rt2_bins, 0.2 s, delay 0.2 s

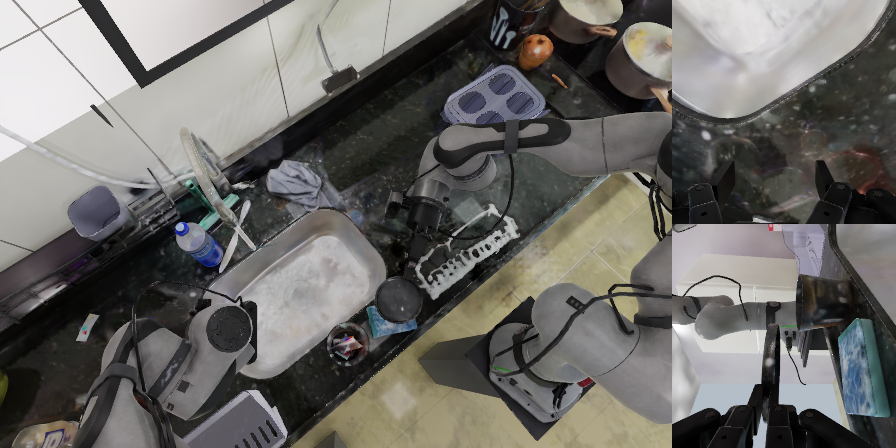R 299 -196 125, -56 82 -3, 2 -3 -100, 10. L 484 261 93, 28 33 -90, -82 57 -4, 69. Camera 254 44 1027, 25 -19 -95, -61 -80 0

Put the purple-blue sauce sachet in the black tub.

0 128 128 128 128 128 128 255 141 143 125 134 125 123 41
